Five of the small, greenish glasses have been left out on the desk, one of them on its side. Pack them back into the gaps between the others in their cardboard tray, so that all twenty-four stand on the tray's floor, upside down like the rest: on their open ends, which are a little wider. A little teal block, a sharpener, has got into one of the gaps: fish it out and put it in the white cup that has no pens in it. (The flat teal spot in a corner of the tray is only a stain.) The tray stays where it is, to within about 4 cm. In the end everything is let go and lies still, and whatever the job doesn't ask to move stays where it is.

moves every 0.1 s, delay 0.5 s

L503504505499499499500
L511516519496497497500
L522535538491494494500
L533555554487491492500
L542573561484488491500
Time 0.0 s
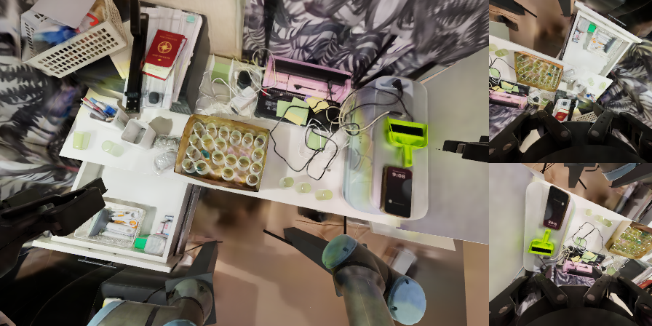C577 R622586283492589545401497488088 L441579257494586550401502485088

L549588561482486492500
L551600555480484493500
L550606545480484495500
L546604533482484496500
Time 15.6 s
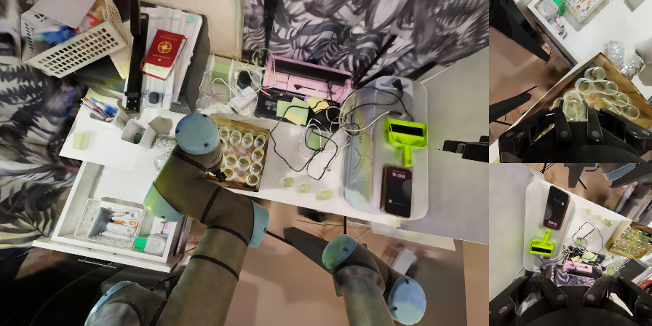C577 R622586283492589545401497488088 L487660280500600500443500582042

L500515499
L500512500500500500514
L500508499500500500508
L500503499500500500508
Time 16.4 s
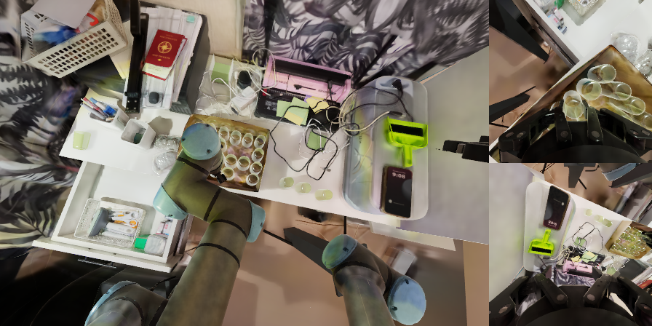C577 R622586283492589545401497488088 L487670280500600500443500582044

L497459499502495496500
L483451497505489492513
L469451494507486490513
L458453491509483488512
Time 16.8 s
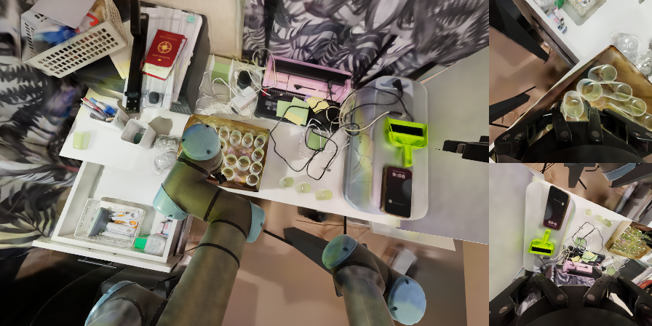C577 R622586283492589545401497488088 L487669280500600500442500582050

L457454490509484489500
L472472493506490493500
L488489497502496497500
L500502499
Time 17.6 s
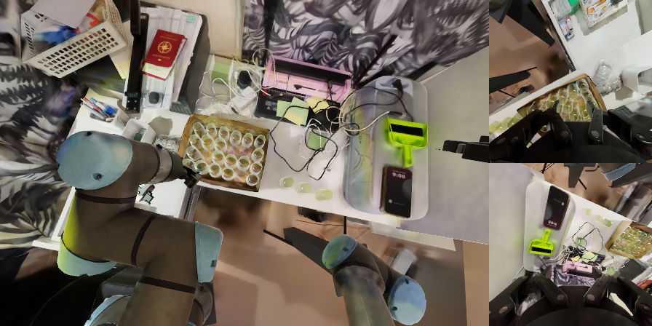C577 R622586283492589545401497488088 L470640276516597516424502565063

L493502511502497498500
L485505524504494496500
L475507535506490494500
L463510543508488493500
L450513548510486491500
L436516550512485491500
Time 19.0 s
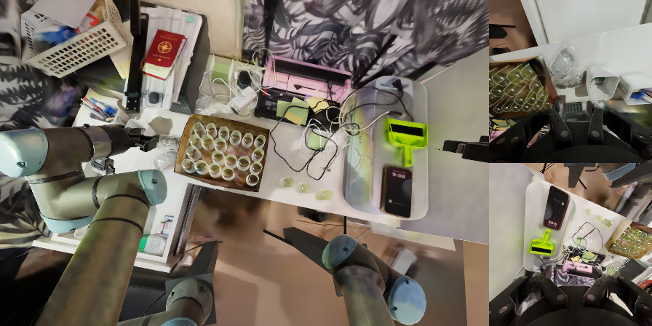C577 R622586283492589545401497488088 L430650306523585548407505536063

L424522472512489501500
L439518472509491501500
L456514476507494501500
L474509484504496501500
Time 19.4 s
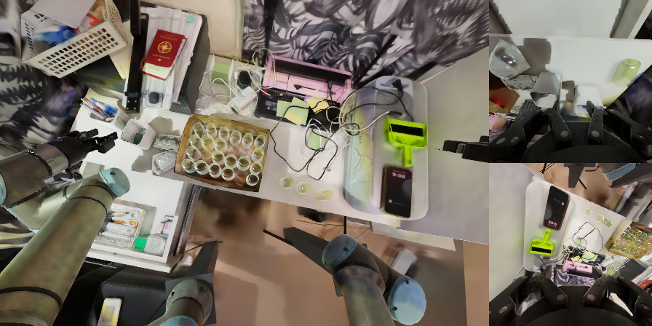C577 R622586283492589545401497488088 L391659308514572568401503517063

L489505493
L497501498
L500501499
hold
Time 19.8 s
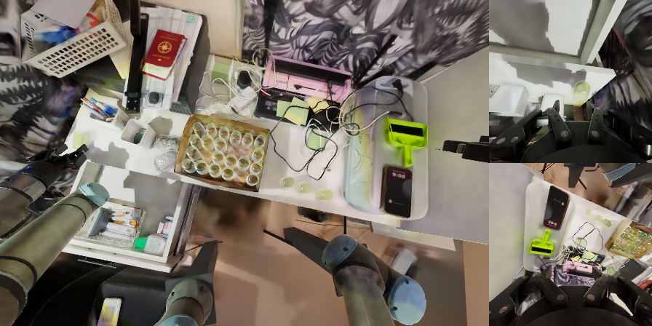C577 R622586283492589545401497488088 L364666298503561579400501503063

hold
hold
hold
L499504503500501500500
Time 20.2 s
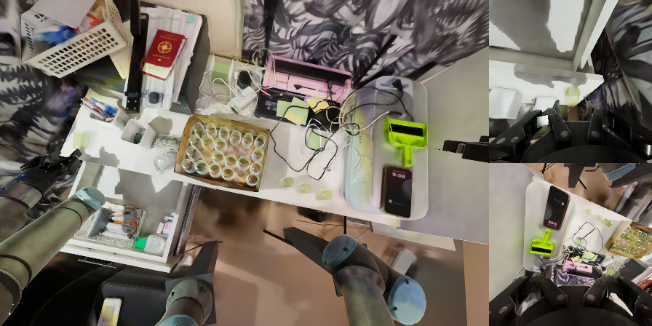C577 R622586283492589545401497488088 L360668295501559581400500501063

L499509507500503500500
L499512509500503500500
L500512509
L500511508
L500512509
L500512508
L500512509
L500512508
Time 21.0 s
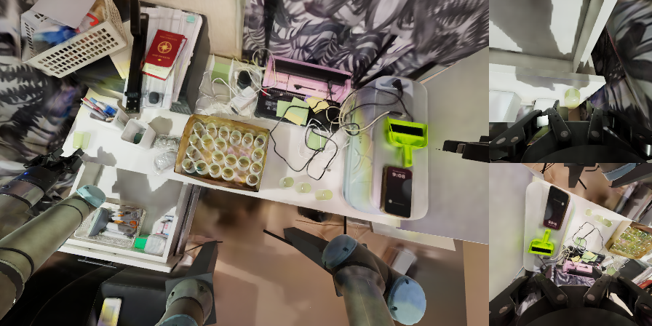C577 R622586283492589545401497488088 L359671297503559581400500503063

L500512509
L500509506500501500460
L500505505500501500460
L501502502500500500460
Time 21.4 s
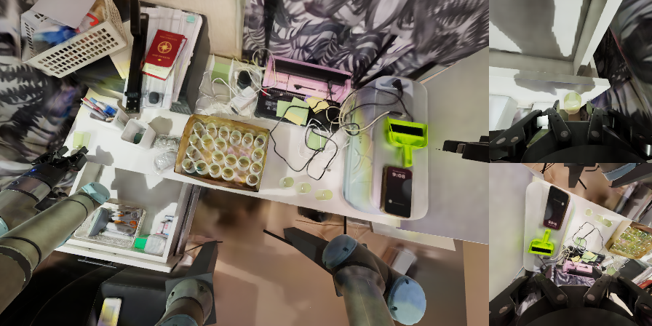C577 R622586283492589545401497488088 L359675300503559581400500504063

L500501501500500500460
L500493500500500500460
L500486500500500500460
L510473499493502498460
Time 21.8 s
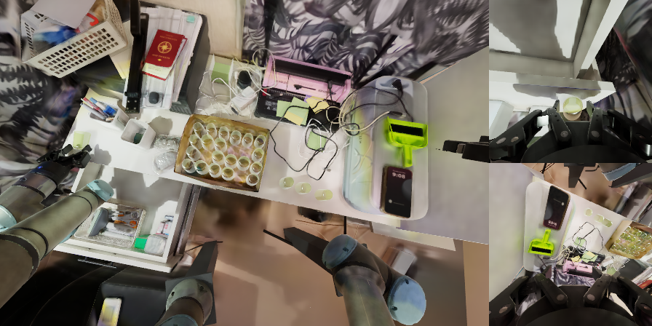C577 R622586283492589545401497488088 L359679303503559581400500504054

L521466498485505496490
L538460497480508497490
L547462496480508498490
L554463495480508499490
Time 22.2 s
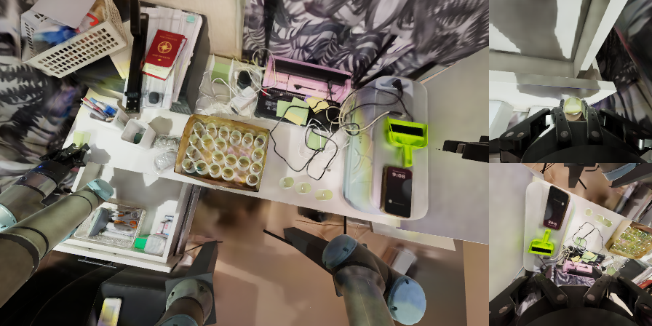C577 R622586283492589545401497488088 L360678303503559581400500504041

L554464495480508500490
L554463496481509502490
L553462496481510503490
L553462496482510504490
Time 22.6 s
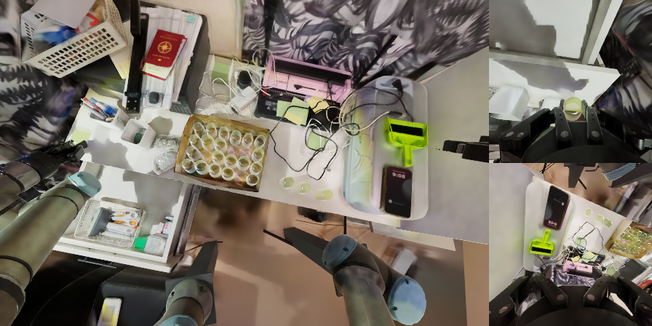C577 R622586283492589545401497488088 L369666302511572568401506510041

L553463496482510505490
L553463496482510506490
L553462496482511506490
L553462496483511507490
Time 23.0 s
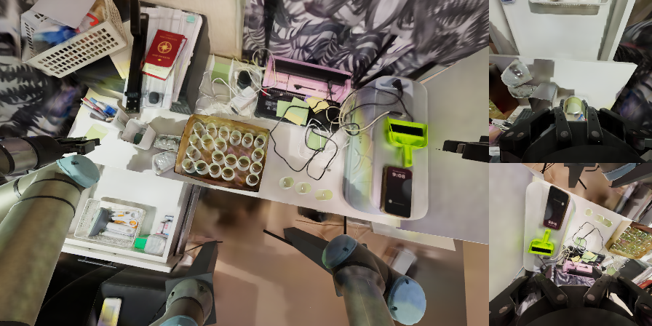C577 R622586283492589545401497488088 L387655301517586548402509517041

L553463496484512508490
L533476497490507506490
L513489499496503502490
hold
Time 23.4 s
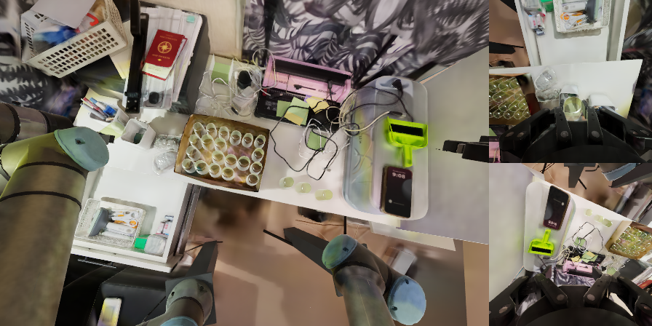C577 R622586283492589545401497488088 L409640299516597521405509529041

hold
hold
hold
L507504501498502501490
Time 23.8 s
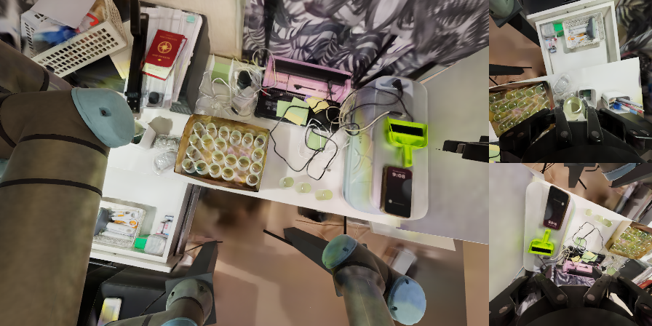C577 R622586283492589545401497488088 L425629298509600502408508539041

L524514502493506504490
L547526503485512509490
L566534501479517514490
L577536497477522518490
L580533492477526522490
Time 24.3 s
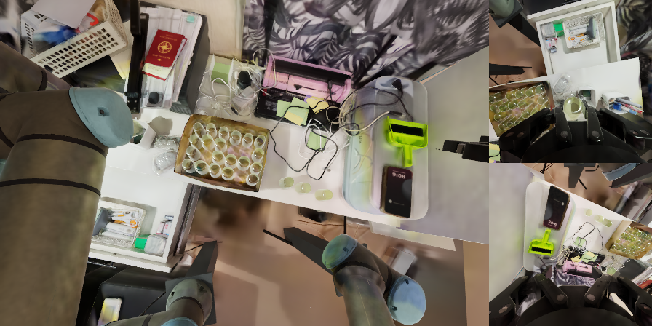C577 R622586283492589545401497488088 L425629298509600502408508539041

L577527490479527523490
L568519490483526523490
L554512492488521519490
L534506495493514512490
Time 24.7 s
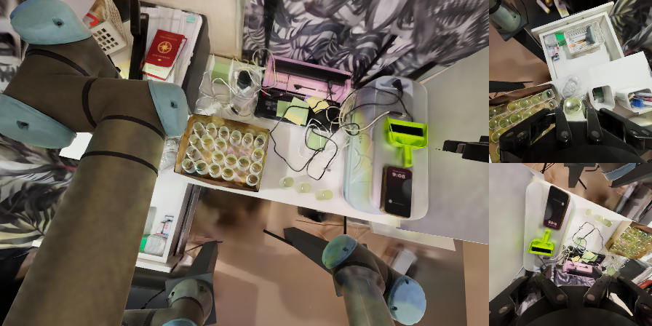C577 R622586283492589545401497488088 L442639298496598482415506552041

L515503498497506505490
L504501500
hold
hold
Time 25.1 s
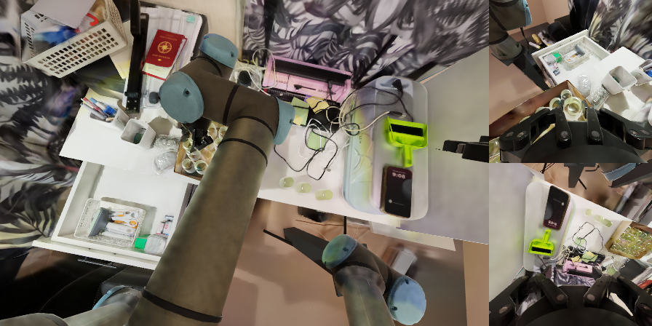C577 R622586283492589545401497488088 L470648295460585465436501576041

hold
hold
L500505500
L501510501
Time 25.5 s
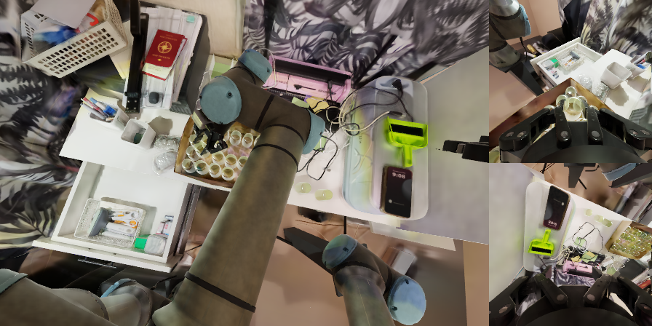C577 R622586283492589545401497488088 L476649294451580465442500582041

L500515501
L500515500
L499515499
L500514499
L500515500
L500515500
L500515500
L499514499
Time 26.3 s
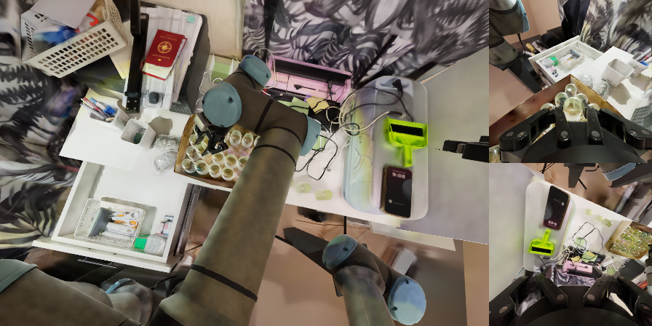C577 R622586283492589545401497488088 L476653294451580466442500582041

L499514499
L499514499
L500515500
L500515500
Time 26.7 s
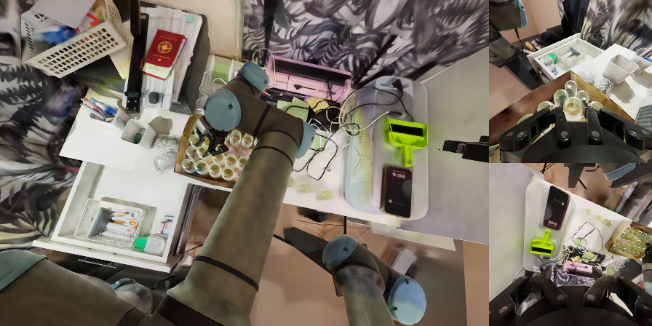C577 R622586283492589545401497488088 L476659294451580466442500582041

L500511500500500500514
L499507499500500500508
L499503499500500500508
L500501499
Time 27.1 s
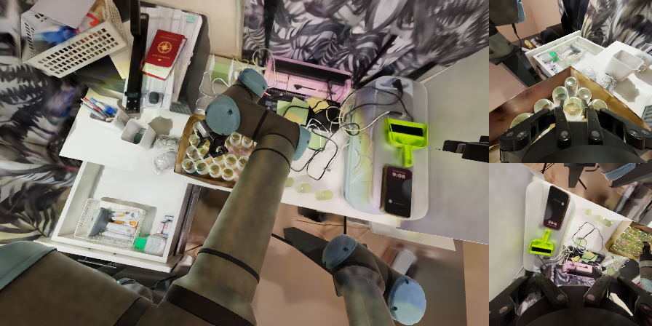C577 R622586283492589545401497488088 L476664294451580466442500582041

L500493500
L500486500
L499470500502500497500
L497459499504500494500
